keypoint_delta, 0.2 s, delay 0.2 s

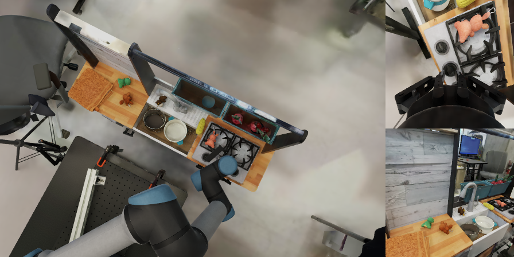R 134 1385 -16, 0 100 0, 75 1 66, 30. Camera 1615, 0 99 12, 100 0 0

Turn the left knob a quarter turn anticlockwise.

R467500518506500490498500510
